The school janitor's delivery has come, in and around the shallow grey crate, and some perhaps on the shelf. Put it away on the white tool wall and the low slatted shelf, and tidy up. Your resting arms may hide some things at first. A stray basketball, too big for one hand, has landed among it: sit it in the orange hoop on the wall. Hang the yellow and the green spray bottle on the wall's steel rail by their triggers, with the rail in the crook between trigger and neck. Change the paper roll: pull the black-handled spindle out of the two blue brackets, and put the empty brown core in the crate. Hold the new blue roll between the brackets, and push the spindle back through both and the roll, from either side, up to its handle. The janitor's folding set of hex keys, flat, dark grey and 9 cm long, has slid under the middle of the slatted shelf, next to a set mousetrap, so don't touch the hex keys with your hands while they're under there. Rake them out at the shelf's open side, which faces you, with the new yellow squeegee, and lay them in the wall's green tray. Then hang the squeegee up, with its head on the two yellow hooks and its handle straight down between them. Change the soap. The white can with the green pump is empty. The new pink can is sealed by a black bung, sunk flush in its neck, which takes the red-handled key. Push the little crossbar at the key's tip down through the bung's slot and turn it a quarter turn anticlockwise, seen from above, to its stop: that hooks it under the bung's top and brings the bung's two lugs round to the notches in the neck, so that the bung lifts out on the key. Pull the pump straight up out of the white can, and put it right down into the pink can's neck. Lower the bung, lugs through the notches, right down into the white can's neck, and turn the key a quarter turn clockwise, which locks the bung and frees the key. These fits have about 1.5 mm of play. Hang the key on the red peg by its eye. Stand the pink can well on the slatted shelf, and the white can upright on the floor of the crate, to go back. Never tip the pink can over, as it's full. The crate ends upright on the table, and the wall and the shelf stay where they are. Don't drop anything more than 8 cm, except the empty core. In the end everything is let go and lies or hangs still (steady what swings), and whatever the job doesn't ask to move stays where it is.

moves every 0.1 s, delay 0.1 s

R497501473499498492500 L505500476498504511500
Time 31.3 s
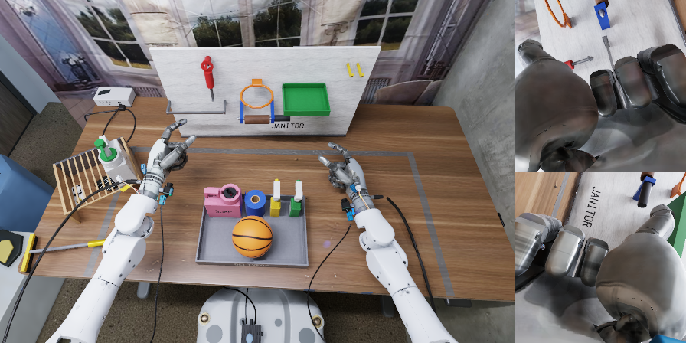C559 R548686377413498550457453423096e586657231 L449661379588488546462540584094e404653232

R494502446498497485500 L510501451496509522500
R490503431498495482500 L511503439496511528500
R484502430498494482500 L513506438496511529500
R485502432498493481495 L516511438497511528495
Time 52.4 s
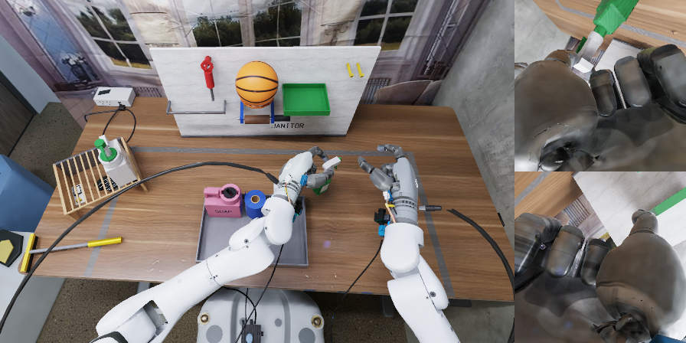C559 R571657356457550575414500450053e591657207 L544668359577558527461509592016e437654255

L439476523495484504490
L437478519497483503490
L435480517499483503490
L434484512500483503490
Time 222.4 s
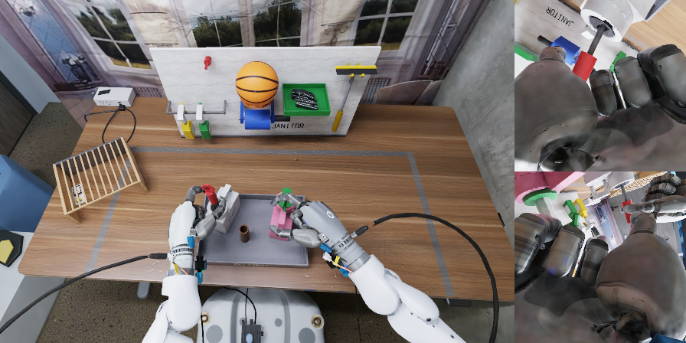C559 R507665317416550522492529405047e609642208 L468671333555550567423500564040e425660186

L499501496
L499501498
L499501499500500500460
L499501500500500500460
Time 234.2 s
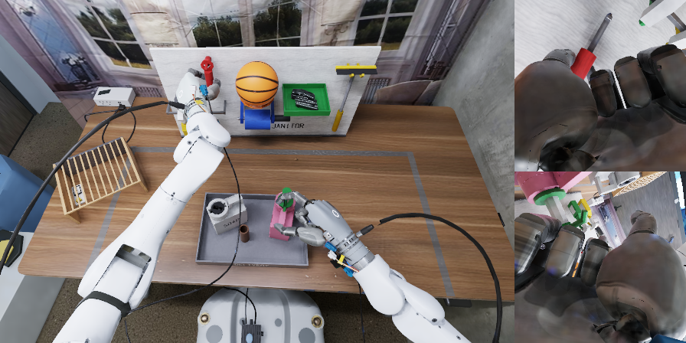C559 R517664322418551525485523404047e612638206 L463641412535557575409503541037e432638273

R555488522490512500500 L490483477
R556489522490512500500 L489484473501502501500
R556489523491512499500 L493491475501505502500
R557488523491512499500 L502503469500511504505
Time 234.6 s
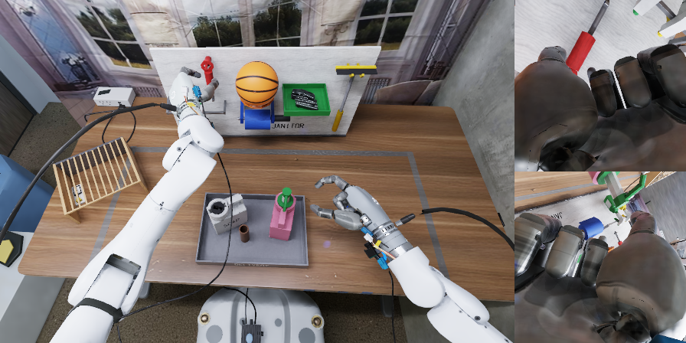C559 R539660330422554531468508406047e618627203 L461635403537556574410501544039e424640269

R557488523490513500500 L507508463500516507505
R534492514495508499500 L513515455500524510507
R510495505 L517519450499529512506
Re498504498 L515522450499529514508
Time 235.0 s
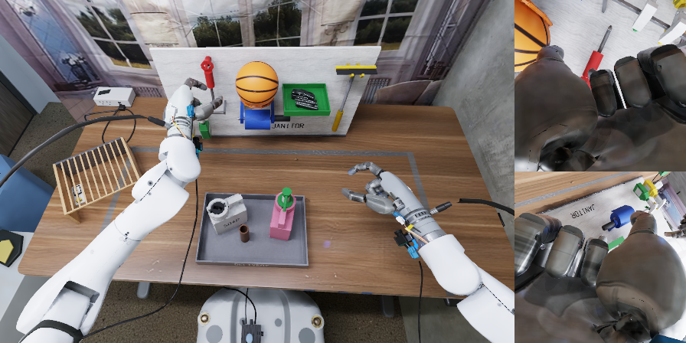C559 R554657336426557535457500410047e620622201 L467637389551560562426494567046e407639260

Re498505498 L516522454499529514506
L518524459499529514508
L517524463499528515507
L519525467499528515509
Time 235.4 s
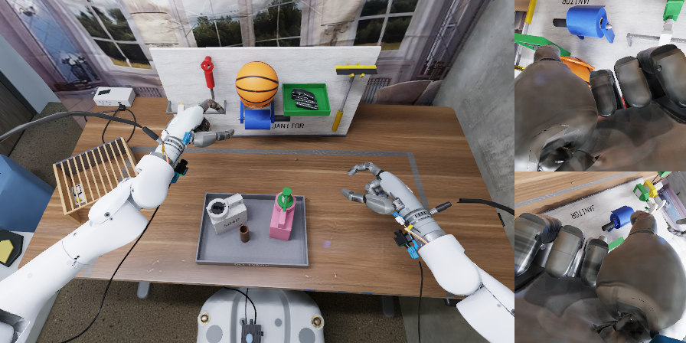C559 R554657336426558535458500409047e619623200 L477646369561572534468482593057e387627249

L520523471499528514507
L523523475499528514509
L525523478499528514507
L530523480498528514511
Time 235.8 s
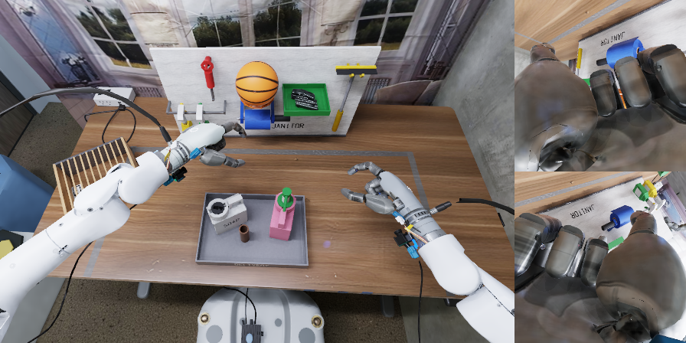C559 R554657336426558535458500409047e619623200 L486655358555583512508481598067e386622251

L534524481498528514508
L539526481499528514508
L542528481499528514506
L544531476498528514500
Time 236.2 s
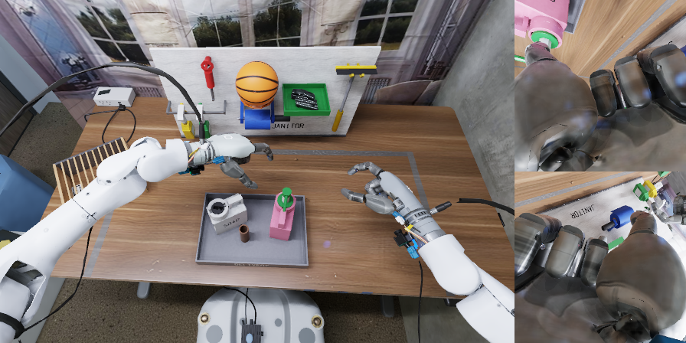C559 R554657336426558535458500409047e619623200 L499667348536593490549490586078e396622265

L545532473498528514500
L529519484499517508500
L512504496500505502500
L499499503
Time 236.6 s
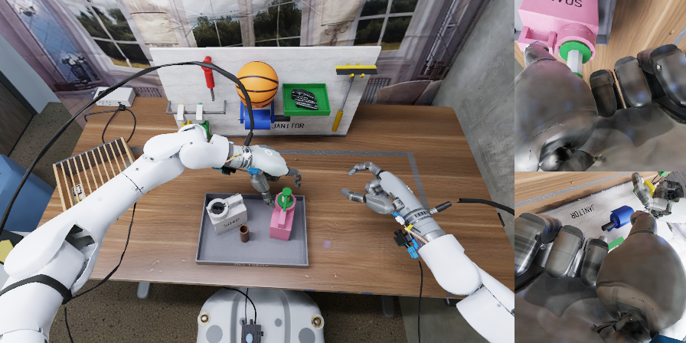C559 R554657336426558535458500409047e619623200 L513677339518596481574500568080e412621278

L498500501
hold
hold
hold
hold
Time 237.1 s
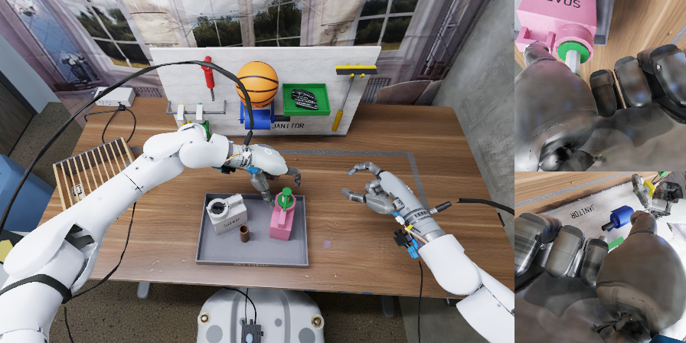C559 R554657336426558535458500409047e619623200 L513677340518597481573500568080e412621278

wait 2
L502512498
L504524495
L506531491
L507529490
L505517494
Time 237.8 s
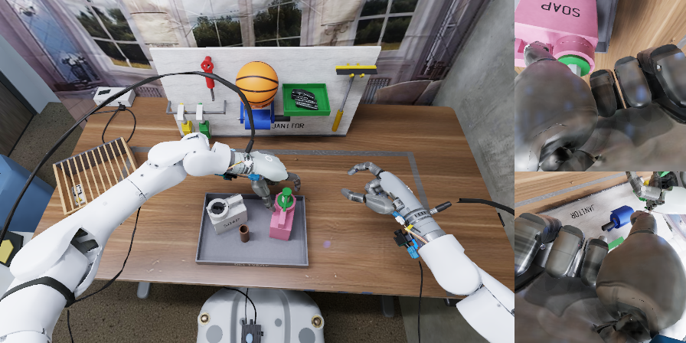C559 R554657336426558535458500409047e619623200 L514686339518597482573500568080e413624277

L502507496
L502501498500500500460
L502501498500500500460
L501501499500500500460
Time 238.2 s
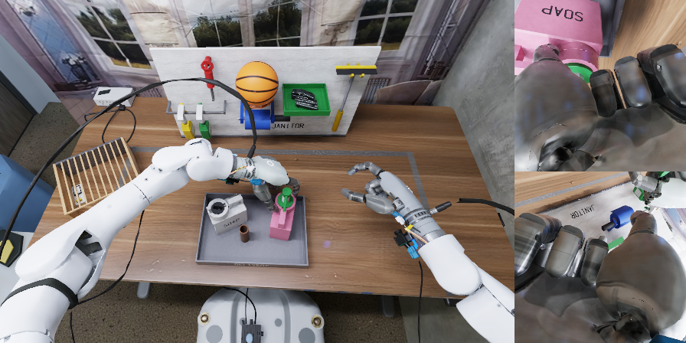C559 R554657336426558535458500409047e619623200 L515687338518597481573500568055e414625277

L500501499500500500460
L500501499500500500460
L500501499500500500460
L500490499
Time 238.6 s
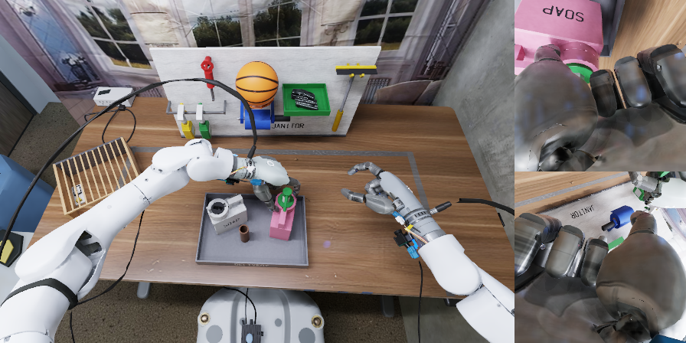C559 R554657336426558535458500409047e619623200 L515687338518597481573500568055e413624277

L500479499
L501469501
L501464505
L501476504
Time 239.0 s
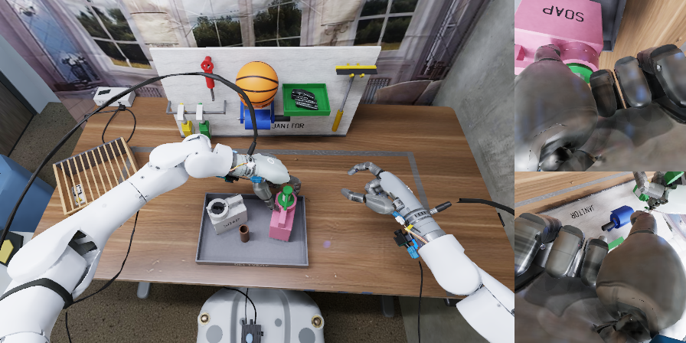C559 R554657336426558535458500409047e619623200 L514681336517597480573501568055e412623277

L501488504
L500496502
L500496502
L500496502
L501496502
L501496502
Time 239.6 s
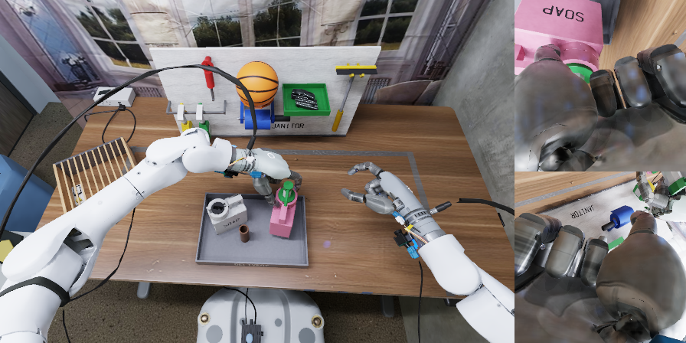C559 R554657336426558535458500409047e619623200 L514677337517597481573500568055e411622277

L500497501
hold
hold
hold
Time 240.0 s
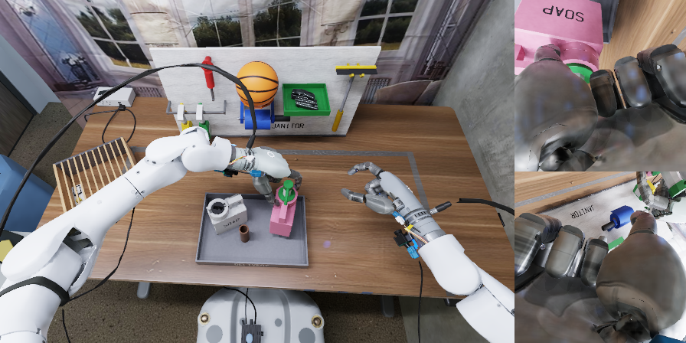C559 R554657336426558535458500409047e619623200 L515677337518597481573500568055e409620277

hold
L487477507500496500490
L474455514500491500490
L462444522502488500490
L458446522502488500490
L453454522501487500490
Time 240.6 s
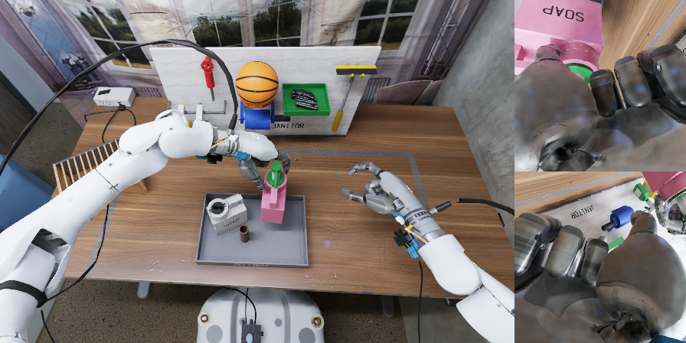C559 R554657336426558535458500409047e619623200 L502658344520596483563500578055e401615273

L449459522501486500490
L443468522501485501490
L439474522501484501490
L436484520500484501490
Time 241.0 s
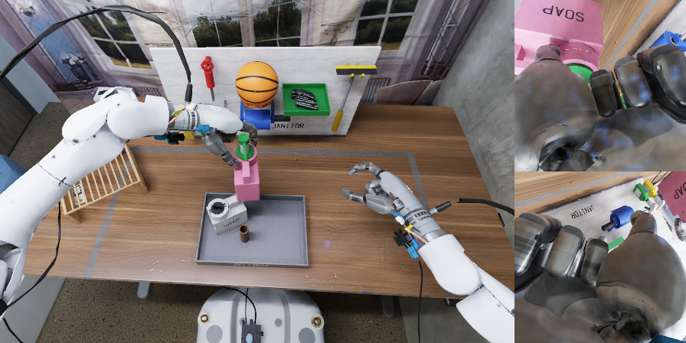C559 R554657336426558535458500409047e619623200 L481644353523597488545500589055e390608266

L434492518500484500490
L432502516500484500490
L431507515500484501490
L431512512499485501490
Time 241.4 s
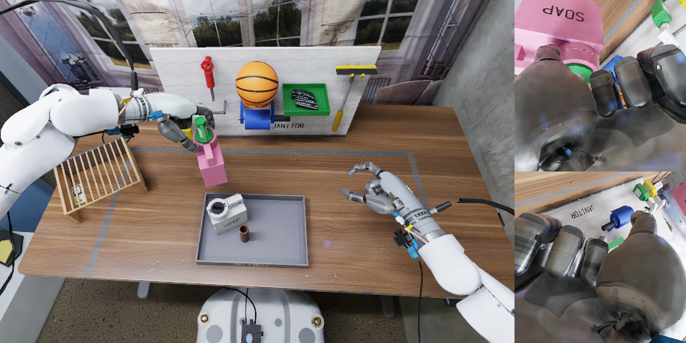C559 R554657336426558535458500409047e619623200 L455642360525597494525499597055e382604257

L432515511499485500490e489501477
L431519509499485500490e490502478
L432521507499485500490
L432522505499486500490
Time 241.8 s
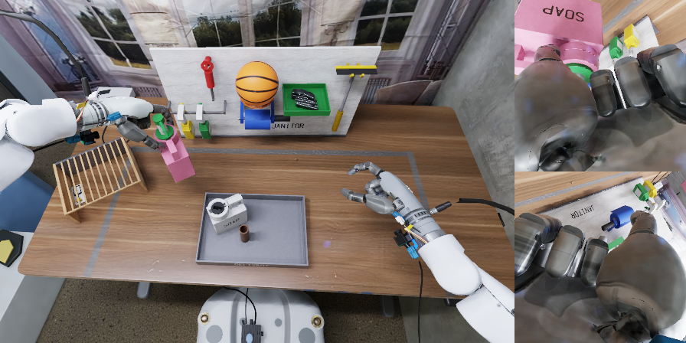C559 R554657336426558535458500409047e619623200 L433646364526596498508500600055e378603249

L432522504500486501490
L431521503499486501490
L432521501499486500490e498506490
L432519501499486500490e499508492
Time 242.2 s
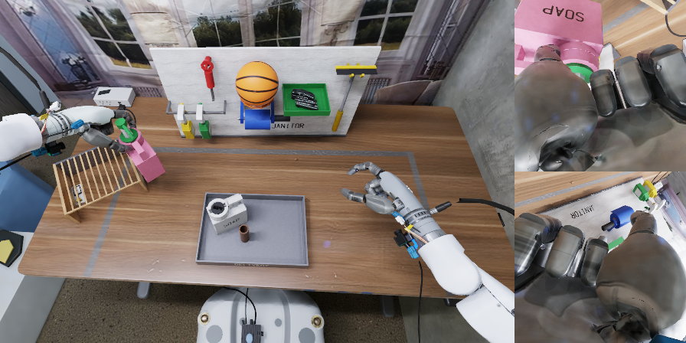C559 R554657336426558535458500409047e619623200 L406653367526597503489499599055e375601244

L432519500499486500490
L433514499500486500490
L432510498500486500490
L439505497499488500490
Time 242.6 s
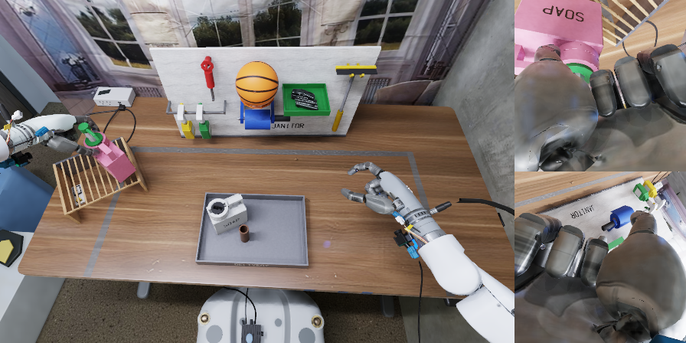C559 R554657336426558535458500409047e619623200 L380659367525596508470500595055e375603242

L449501498500489500490
L469502500500493500490
L480505500500496500490e503511504
L490515500e505515504
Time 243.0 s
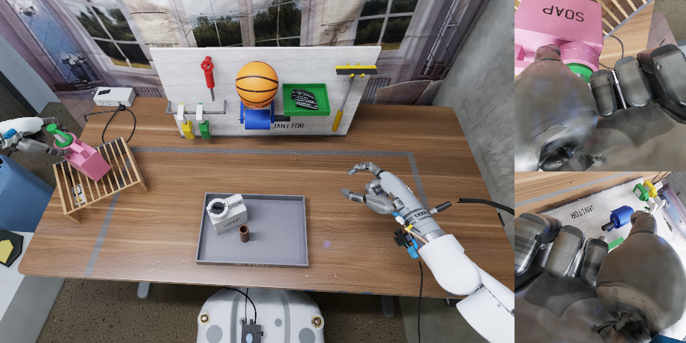C559 R554657336426558535458500409047e619623200 L361660367522597511458500591055e376604243

L497523500
L499526499
L500524499
L501515499
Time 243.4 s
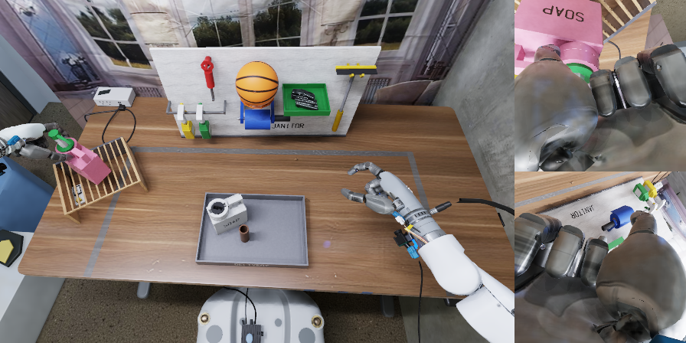C559 R554657336426558535458500409047e619623200 L360667367523597512457499590055e377608245

L501508498
L500504499
L500503499
L500503499
L500503499
L500503499
L500502499
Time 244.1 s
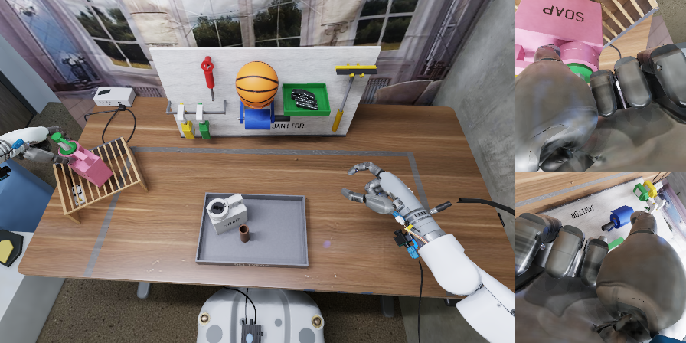C559 R554657336426558535458500409047e619623200 L360669367524597511457500590055e378609245

hold
hold
hold
L500500500500499500530
L500500500500499500530
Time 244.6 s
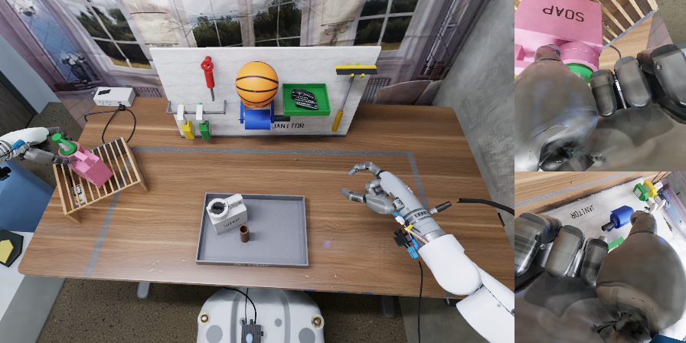C559 R554657336426558535458500409047e619623200 L360669367524597511457500590055e378609245

L500501499499500500523
L499500499500500500505
hold
hold
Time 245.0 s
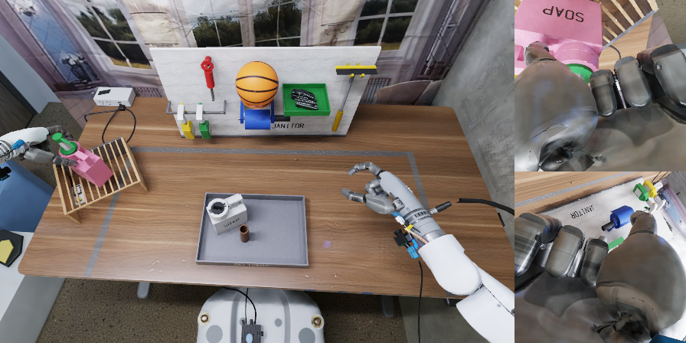C559 R554657336426558535458500409047e619623200 L360669367524596512457500590079e377609245

hold
L496486498
L493472497
L490460497
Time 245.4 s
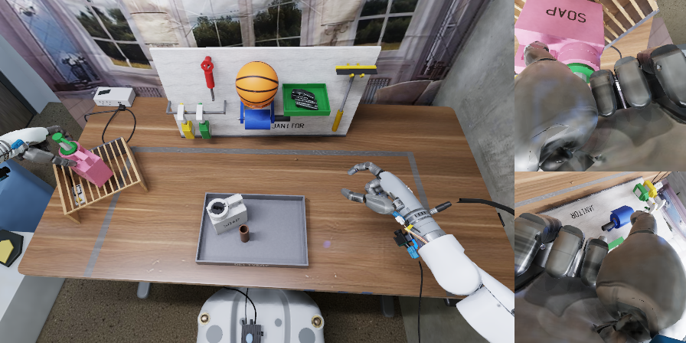C559 R554657336426558535458500409047e619623200 L359665366524597510457501590080e377607244

L490456498
L491454498
L492452499
L492451499e500492503
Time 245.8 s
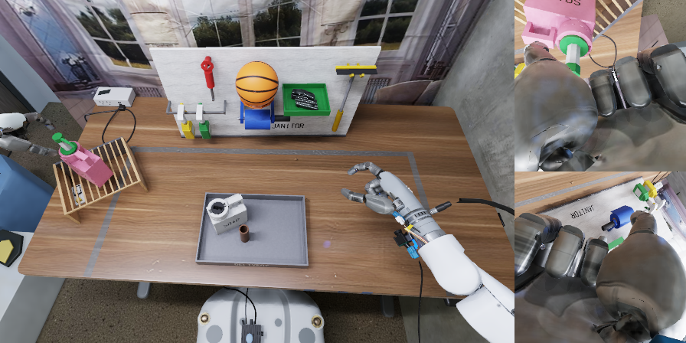C559 R554657336426558535458500409048e619623200 L356649364524597510457501590080e375602243

L492450499e501493505
L497468502
L500487503
hold
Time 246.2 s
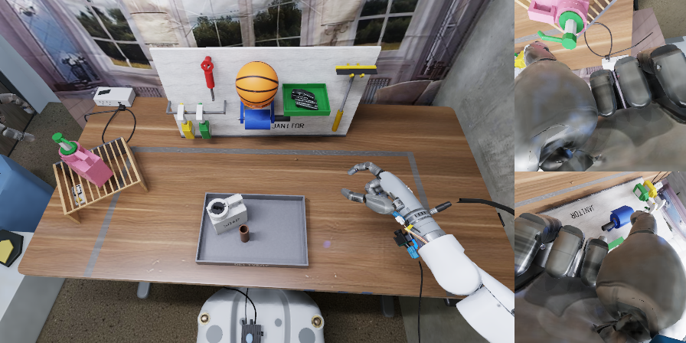C559 R554657336426558535458500409048e619623200 L353636364523597512457500590080e375599244

hold
hold
hold
hold
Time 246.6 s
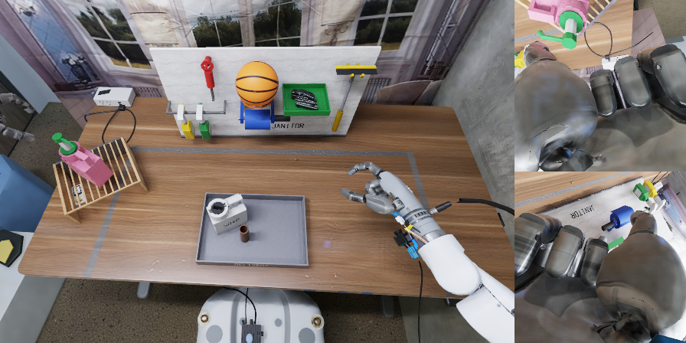C559 R554657336426558535458500409048e619623200 L354636364524596512457500590080e375599244

hold
hold
hold
hold
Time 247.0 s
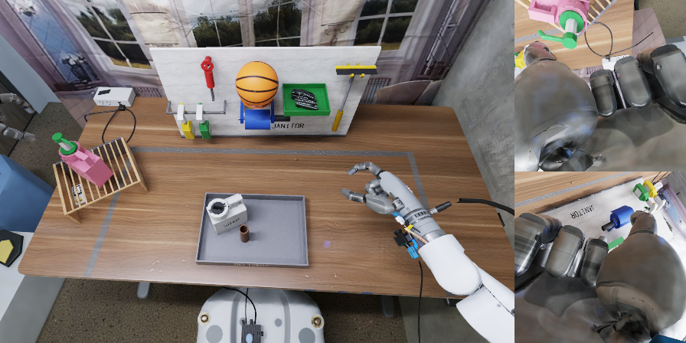C559 R554657336426558535458500409048e619623200 L354636364524596512457500590080e375600244

hold
hold
hold
hold
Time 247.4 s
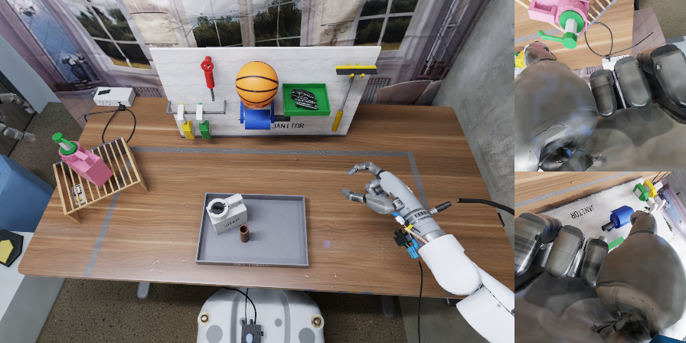C559 R554657336426558535458500409048e619623200 L354636364524596512457500590080e375600244

done
